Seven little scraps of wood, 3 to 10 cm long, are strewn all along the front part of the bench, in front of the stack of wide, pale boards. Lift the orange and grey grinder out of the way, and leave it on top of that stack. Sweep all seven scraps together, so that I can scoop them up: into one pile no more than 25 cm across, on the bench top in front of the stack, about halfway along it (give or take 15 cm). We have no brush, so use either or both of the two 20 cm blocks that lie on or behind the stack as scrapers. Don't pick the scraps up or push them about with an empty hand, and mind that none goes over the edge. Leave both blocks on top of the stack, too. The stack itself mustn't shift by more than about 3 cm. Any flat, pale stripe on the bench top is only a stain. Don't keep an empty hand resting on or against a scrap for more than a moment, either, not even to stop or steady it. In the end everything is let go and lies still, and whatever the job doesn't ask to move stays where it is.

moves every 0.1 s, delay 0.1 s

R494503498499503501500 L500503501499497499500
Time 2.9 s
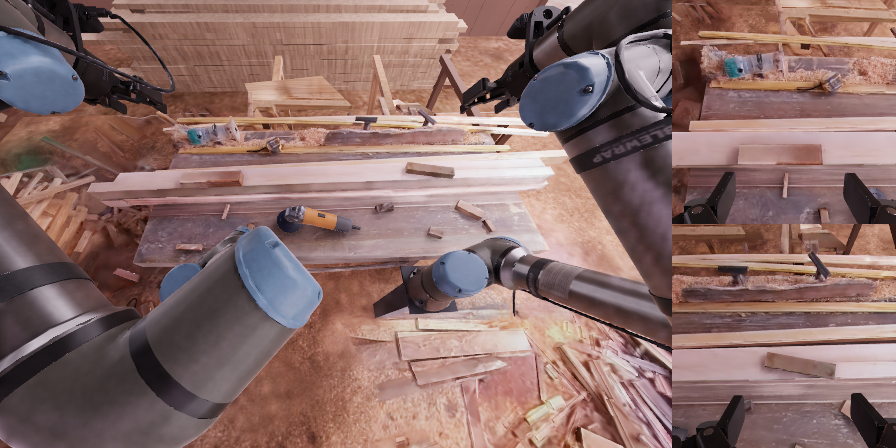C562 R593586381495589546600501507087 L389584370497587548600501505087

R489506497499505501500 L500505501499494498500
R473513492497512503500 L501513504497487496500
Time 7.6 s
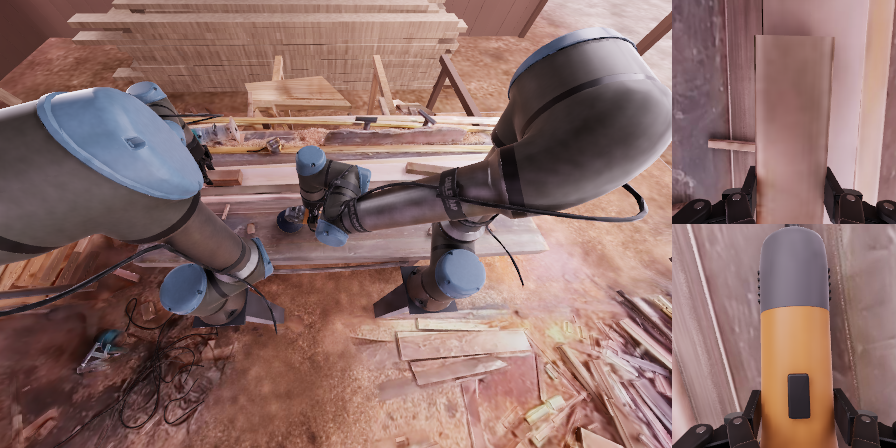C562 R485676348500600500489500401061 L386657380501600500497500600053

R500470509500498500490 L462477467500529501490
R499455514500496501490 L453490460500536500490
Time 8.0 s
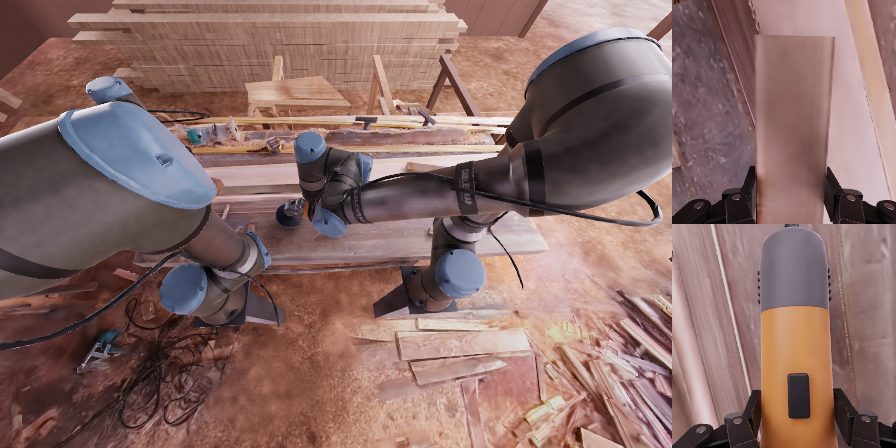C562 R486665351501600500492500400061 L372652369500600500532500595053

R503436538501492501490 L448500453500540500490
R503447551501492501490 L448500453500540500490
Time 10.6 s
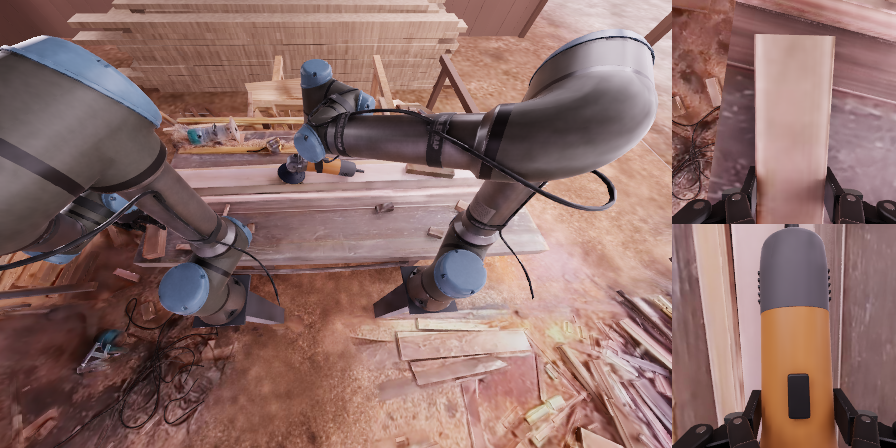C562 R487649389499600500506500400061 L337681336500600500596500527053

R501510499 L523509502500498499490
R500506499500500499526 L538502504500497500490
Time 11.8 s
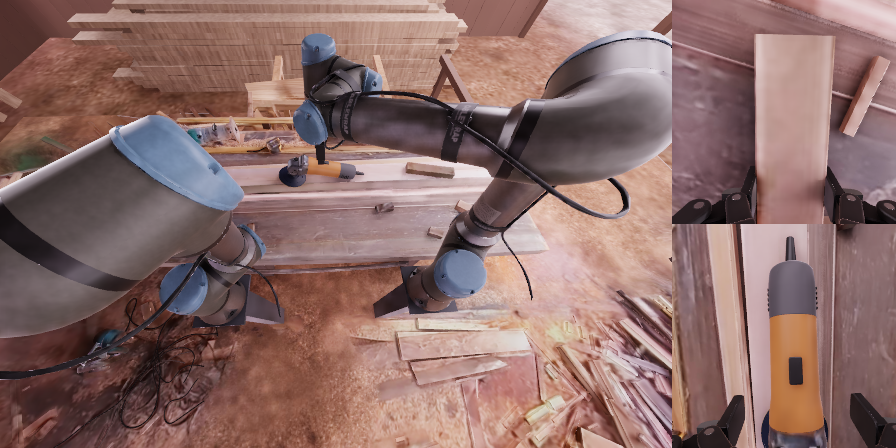C562 R495632390499600500505500400087 L387684340500600500594500533053

R574493506500504499493 L553500502500501500490
R579504506500504499490 L553500502
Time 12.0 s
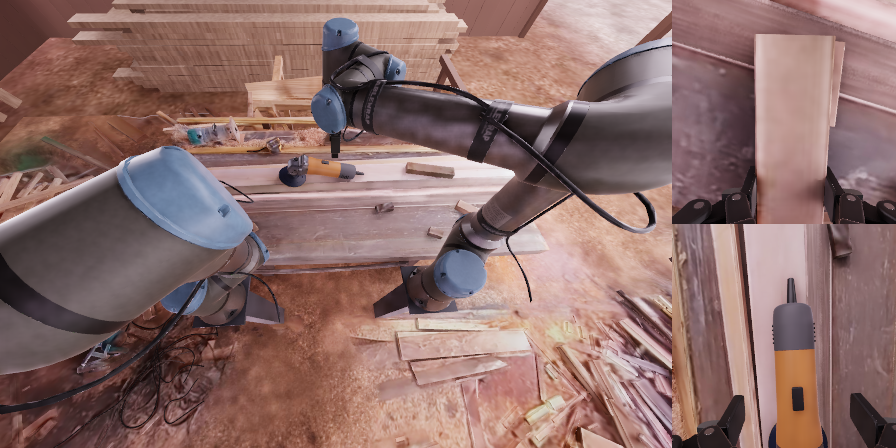C562 R508630392500600500502500400080 L397684341500600500594500533053

R578503507500504500500 L553500502
R578504506500504500493 L553500502
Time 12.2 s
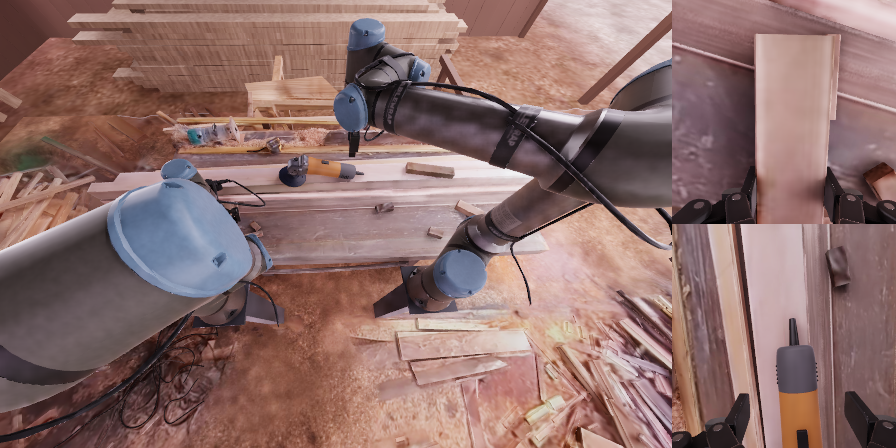C562 R519630393500600500501500400078 L404684341500600500595500532053

R578504506499504500500 L553500502
R578504506499504500492 L553500503
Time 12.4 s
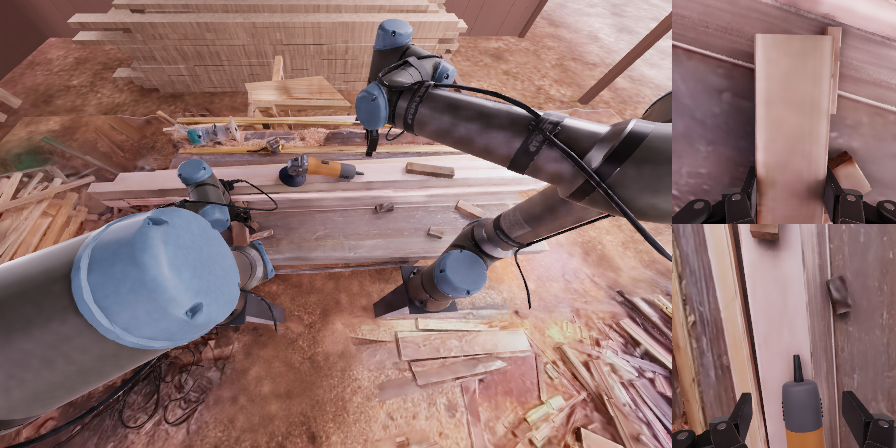C562 R537631394500600500497500400073 L416684341500600500595500532053

R579504507499505500500 L553500504
R579504506500505500493 L553500504
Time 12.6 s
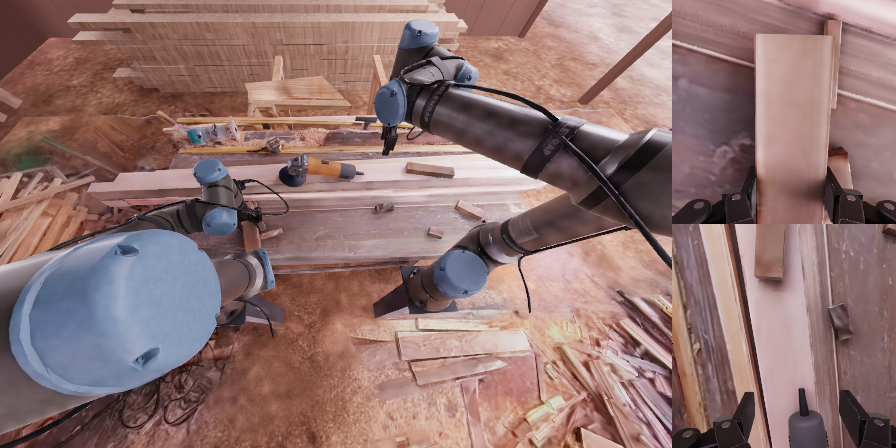C562 R551631396500600500494500400069 L426684342500600500595500532053

R578504506500504500500 L552499503500499500490
R578506506500504500493 L553499503500498500490
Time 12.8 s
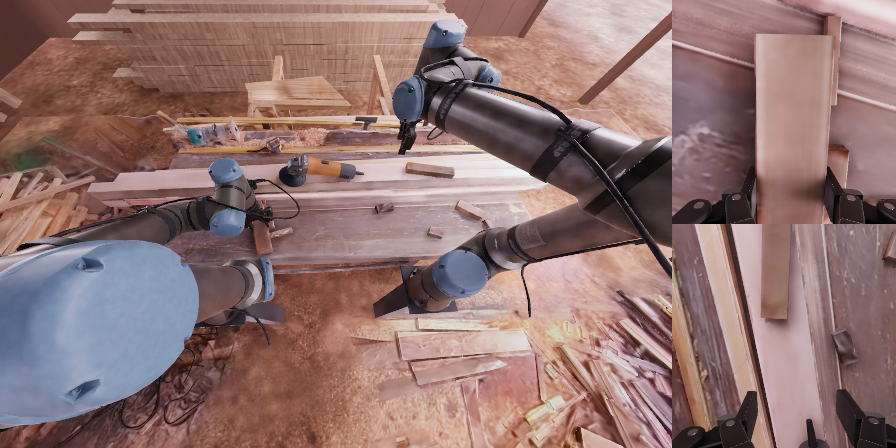C562 R566631397500600500491500400065 L435684343500600500595500532053

R577507506500504500500 L553499503500497500490
R561522505499504500495 L553500504500497500490
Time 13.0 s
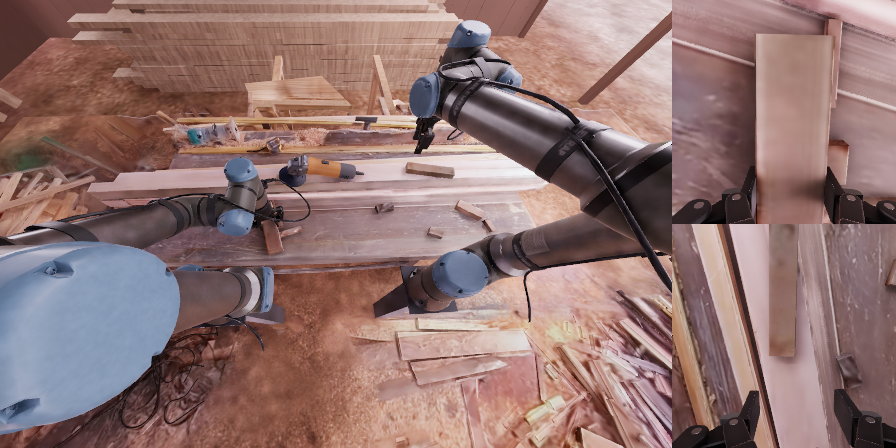C562 R576632399500600501490501401063 L443684343500600500594500534053

R543536503 L553500504500497500490
R520537501 L553500504
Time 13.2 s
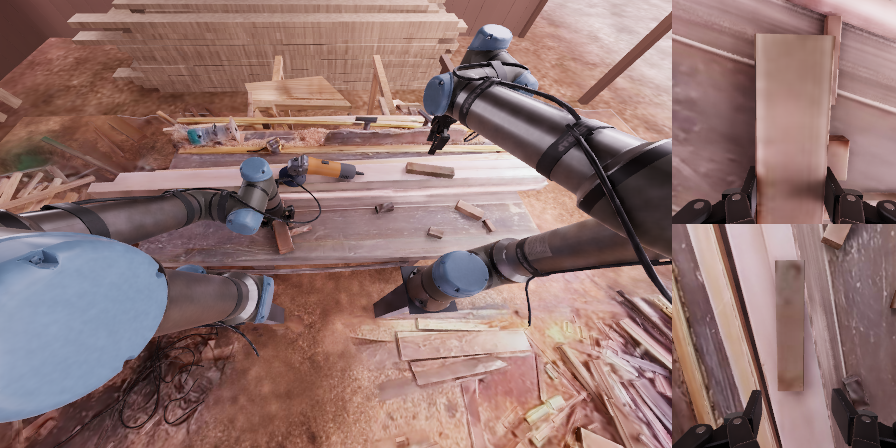C562 R587635400500600500487500401061 L452684344500600500594500535053

R509528499 L553500503500498499490
R500514499 L553500503
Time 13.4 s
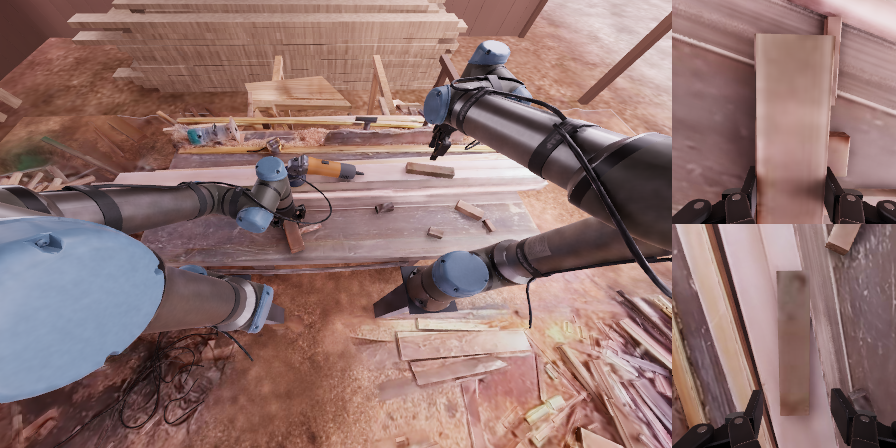C562 R591642400499600500487500401060 L464684345500600500593500537053

R500508499 L553500504500498500490
R500502499 L552500504
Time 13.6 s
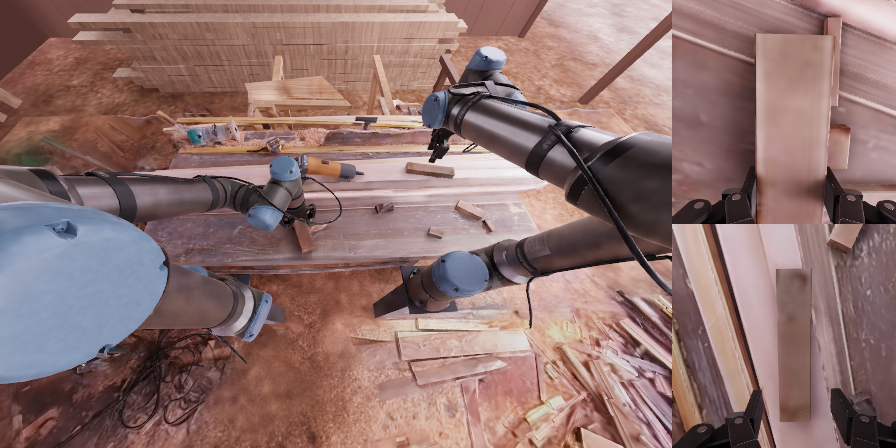C562 R591644400499600500487500401060 L474684345500600500593500538053

R500502499 L549500504
R500502499 L544500503
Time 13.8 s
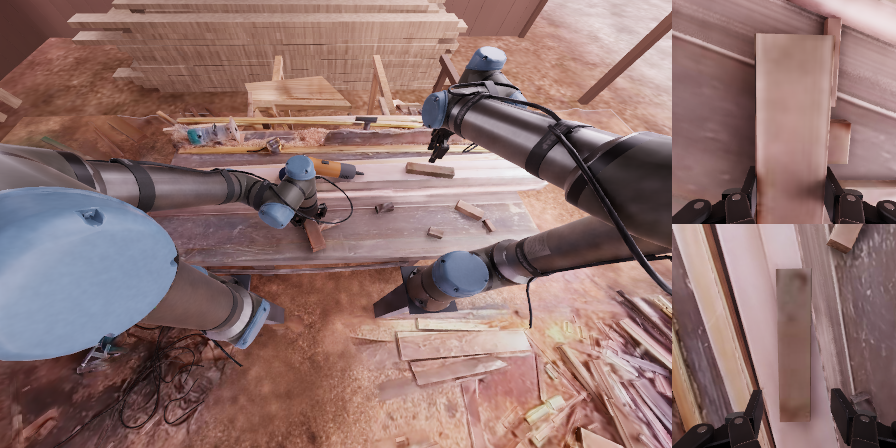C562 R591644400499600500487500401060 L481684346500600500592500538053

R500502500 L541500503
L536500502
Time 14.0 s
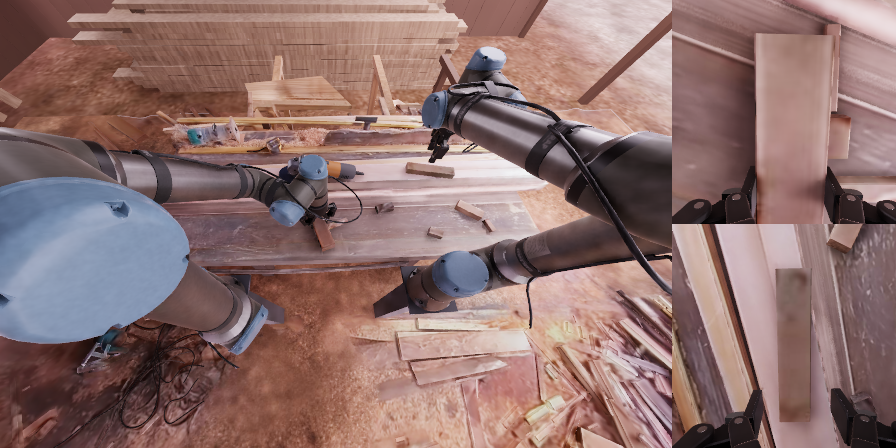C562 R591644400499600500487500401060 L491684347500600500592500538053

L534501502
L529501502
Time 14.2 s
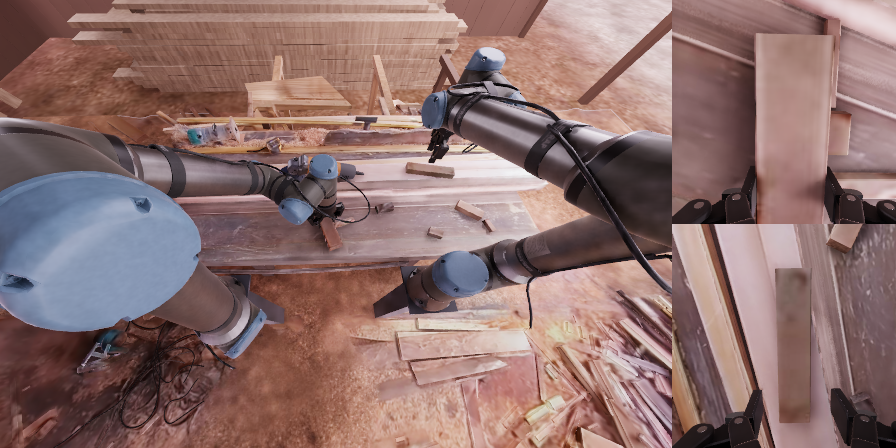C562 R591644400500600500487499401060 L497684347500600500592500538053

L527500502
L522500502
